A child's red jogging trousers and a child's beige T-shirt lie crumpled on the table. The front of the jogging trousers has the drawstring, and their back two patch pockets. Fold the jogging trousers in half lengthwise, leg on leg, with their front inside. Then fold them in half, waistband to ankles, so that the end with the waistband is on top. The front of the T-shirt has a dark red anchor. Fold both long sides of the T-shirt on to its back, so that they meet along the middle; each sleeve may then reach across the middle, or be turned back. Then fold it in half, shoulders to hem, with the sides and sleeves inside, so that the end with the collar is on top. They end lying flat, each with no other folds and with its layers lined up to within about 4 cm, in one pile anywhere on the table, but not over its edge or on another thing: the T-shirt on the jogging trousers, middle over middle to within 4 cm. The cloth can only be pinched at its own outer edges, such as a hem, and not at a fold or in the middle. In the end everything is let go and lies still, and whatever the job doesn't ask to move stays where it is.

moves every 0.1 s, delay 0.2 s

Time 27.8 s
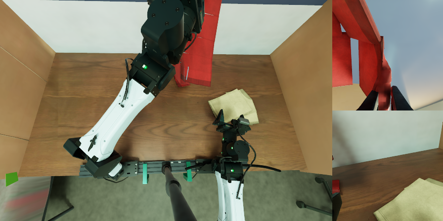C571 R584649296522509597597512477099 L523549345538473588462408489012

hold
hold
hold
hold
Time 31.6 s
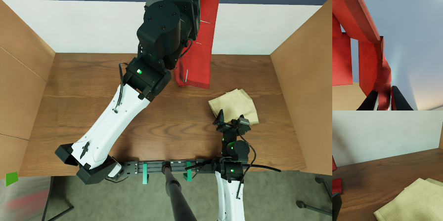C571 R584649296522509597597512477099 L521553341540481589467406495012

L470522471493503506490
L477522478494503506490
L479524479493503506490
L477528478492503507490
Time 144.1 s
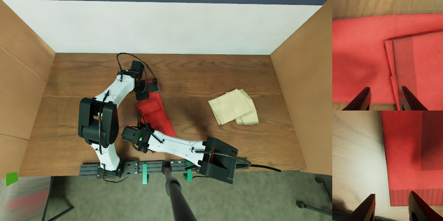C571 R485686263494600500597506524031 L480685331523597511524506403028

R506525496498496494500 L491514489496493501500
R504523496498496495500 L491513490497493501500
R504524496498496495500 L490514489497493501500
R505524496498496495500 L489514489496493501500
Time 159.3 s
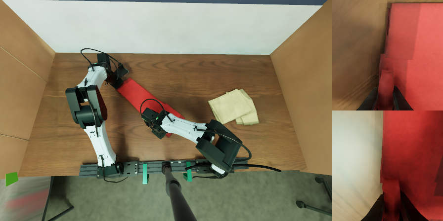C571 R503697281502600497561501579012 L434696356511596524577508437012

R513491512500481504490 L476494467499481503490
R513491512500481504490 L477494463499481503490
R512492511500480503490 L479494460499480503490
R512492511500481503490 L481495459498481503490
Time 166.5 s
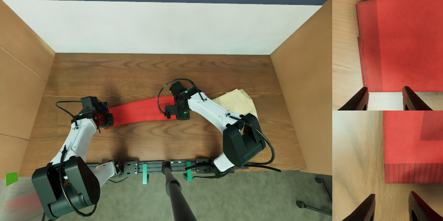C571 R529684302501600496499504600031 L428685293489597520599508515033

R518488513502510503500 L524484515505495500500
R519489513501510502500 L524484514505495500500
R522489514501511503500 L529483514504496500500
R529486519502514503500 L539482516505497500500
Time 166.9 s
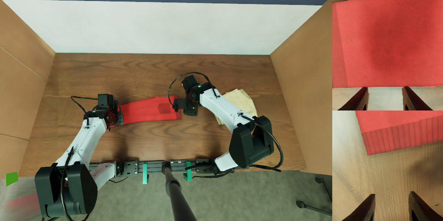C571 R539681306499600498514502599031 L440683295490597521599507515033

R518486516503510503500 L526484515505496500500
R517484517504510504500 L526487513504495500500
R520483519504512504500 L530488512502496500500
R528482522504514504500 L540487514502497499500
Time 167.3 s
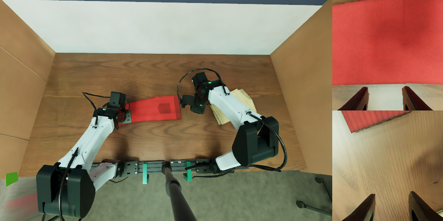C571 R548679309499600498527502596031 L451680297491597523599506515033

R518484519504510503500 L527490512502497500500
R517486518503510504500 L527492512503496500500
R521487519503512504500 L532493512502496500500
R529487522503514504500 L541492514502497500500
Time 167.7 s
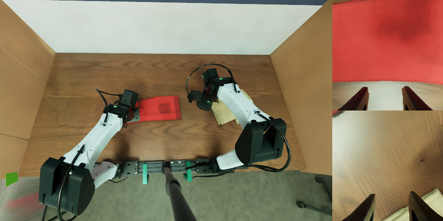C571 R557676313498600500540501592031 L461678299492597524599505515033

R519491518502510503500 L528493512502497500500
R519495518502510503500 L528496511503497500500
R523499518501512503500 L533498511503497500500
R531501521501514504500 L543499513503498500500
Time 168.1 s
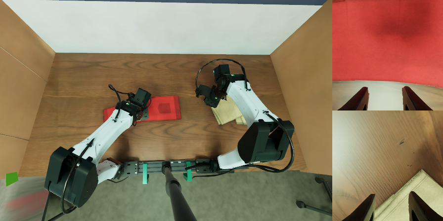C571 R566673317497600504552498586031 L472677301492596525599504516033

R522503517500510503500 L530498512503497500500
R521505517500510503500 L530499513503497499500
R524505520500512504500 L535500514503497499500
R532506523500514504500 L544503514503498499500
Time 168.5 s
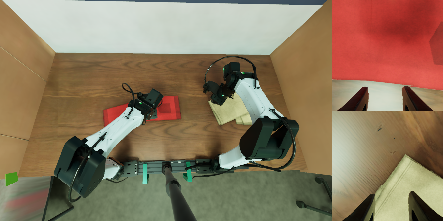C571 R575672321497600506562498578031 L482678302493596526599503516033

R523506518500511503500 L532502511503498500500
R522507518500510503500 L532502512503498500496
R526507520501512504500 L536501514504498499500
R533508523501514504500 L545504514504499499500
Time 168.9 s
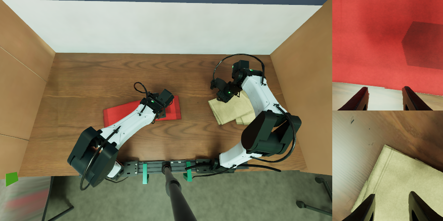C571 R584673325496600506572498569031 L493680304494596526599502516032

R525508517501511503500 L532503509503499500500
R523507518501510503500 L532503510503498500500
R526507521502512503500 L536503512503498499500
R532509524502514504500 L542505512503499500500
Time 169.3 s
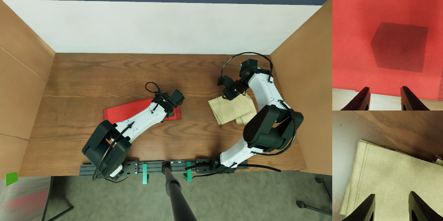C571 R593674328496600507581499559031 L504682307495596528599501516030

R525509518501511504500 L531505507
R520509516501509503500 L526505506
R516507516501508503500 L523503507502499500500
R517507516501508503500 L524503508
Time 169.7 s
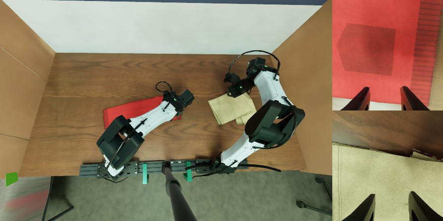C571 R602676333496599509587499548031 L515683309496596529599499516030

R516508513501507503500 L521504506
R513508511500506503500 L519503505
R510508510500505504500 L516503504
R509507511500504503500 L514503504
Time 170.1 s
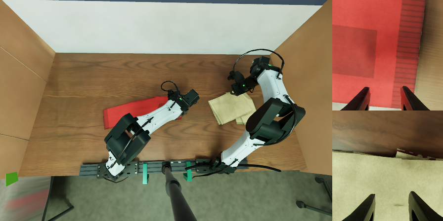C571 R607676336497599511591498542031 L521684311497595530599498517030

R508508509500504503500 L513503504
R508508509500504503500 L513503503
R509508509500504503500 L513504503
R507508508500502503500 L511503503
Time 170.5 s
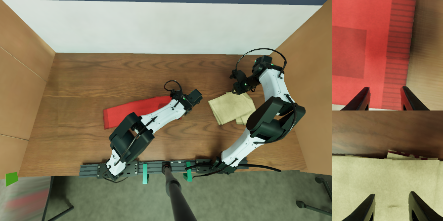C571 R610676337497599512593498538031 L524684311497595530599497517030

R504507507500501503500 L508503502
R502507506500501503500 L506502502
R501507507 L505502502
R501507506 L505502502
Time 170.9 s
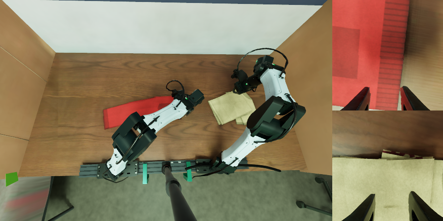C571 R611676338497599512593498536031 L526685312497595530598497517030

R501507506 L505502501
R501506504 L504502501
R501504503 L502501501
R501501502
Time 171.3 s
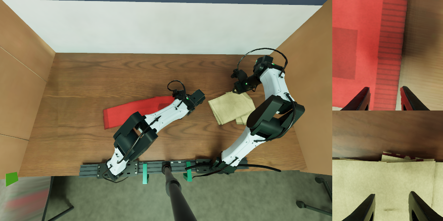C571 R611678339496599512594500535031 L527685312496595530599498517030

hold
hold
hold
hold
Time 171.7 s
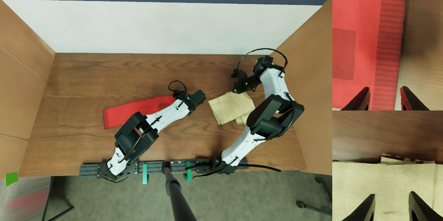C571 R612678339494599512594501535031 L527685312496595531599499517030

L502509499501501499500
L504516499501503499500
L503522497500504501500
L496523492498503504500
L495522492498504504500
L496518494498504503500
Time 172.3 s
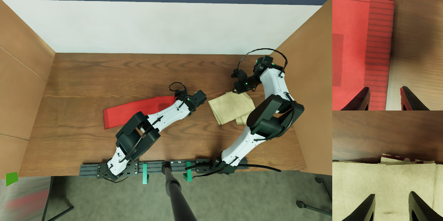C571 R612678339494599512594501535031 L530687313499594534599495516030

L496517494498504502500
L496519494498504503500
L496519493498504503500
L497519493498504503500
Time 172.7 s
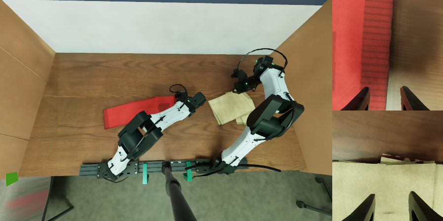C571 R612678339494599512594501535031 L530691313499594534599496515030

L496517492498504502500
L495514493498504502500
L494512493498503503500
L495510493498503502500
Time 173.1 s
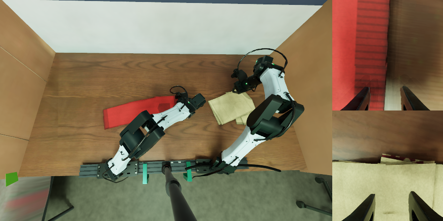C571 R612678339494599512594501535031 L531694313500594534599496513030

L495509493498502502500
L495509493498502502500
L495509493498502502500
L496507495498502502500
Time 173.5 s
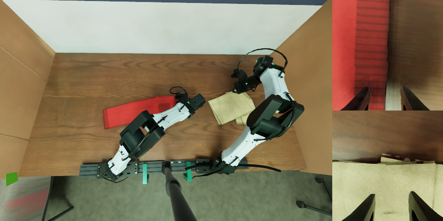C571 R612678339494599512594501535031 L531694313499594534599496512030

L498504497
L499502498
L499502498
L500501498
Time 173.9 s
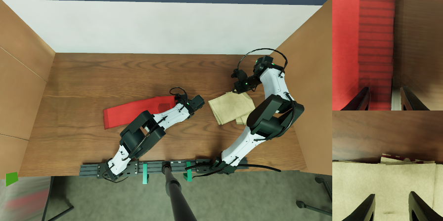C571 R612678339494599512594501535031 L530696312498594533599498511030

L500501499
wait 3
L500501499500500500471
L500501499500500500471
L500501499499500500489
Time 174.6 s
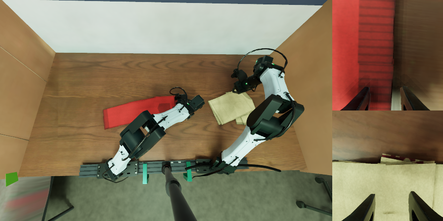C571 R612678339494599512594501535031 L530696312498594533599498511021

L500501499500500500489
L500500500500500499489
L500501499
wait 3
R498500496 L499485499500500497490
R495501493 L498470499500500495490
R493502488500499500500 L498456500501499493490
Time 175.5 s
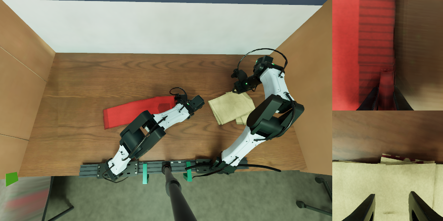C571 R612678339494599512594501535031 L530696312498594533599498510012

R491502485 L495443502503499489490
R490496485 L493434506505499485490
R491489487504499498500 L488432507506498484490
R490486488505498498496 L482436507505498484490
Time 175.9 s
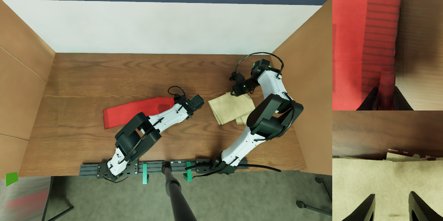C571 R610682336493599509594503535031 L528690308502596530599495510012

R490488486504498498500 L480441505505498485490
R490491486503498498500 L479443504505499485490
R489493486503498499500 L477444503505499485490
R489493486503498499500 L475445502505500485490
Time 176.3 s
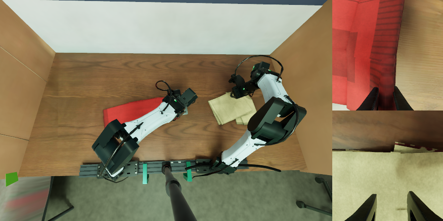C571 R609682333494599511594502535029 L522675308514594531597481512012

R489492486503498499500 L473447502505500485490
R489492486503498498500 L470451500505500485490
R488492487504498498500 L467455498505500486490
R487493486503498499500 L466457497505501486490
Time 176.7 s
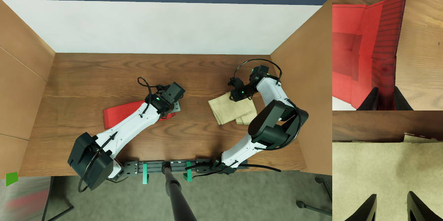C571 R607682329494599512594501535029 L514663309526591534594468514012

R487493486503497499500 L465459496505501486490
R487494487503497499500 L463463495505502486490
R486494487503497499500 L463465494505502486490
R486494487503497499500 L463468493505502486490
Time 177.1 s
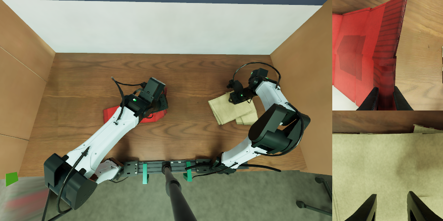C571 R606682325495599513594500535029 L502654308536586536589456516012

R486494487503497499500 L463471492506503486490
R486495487503497499500 L463472491506504486490
R486496486503497499500 L463476490507504486490
R486496486503497499500 L464478491507505486490
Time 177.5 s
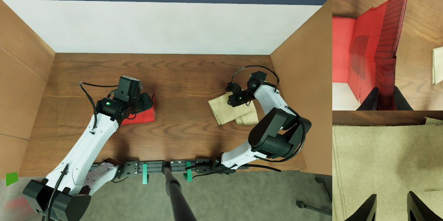C571 R603683321495599514593500536029 L487649307546581537582445518012

R487496486503497499500 L465480490508505487490
R487496486503497499500 L466483491509506487490
R487496486503497499500 L466486490510506487490
R486497486503497499500 L466488491511506487490
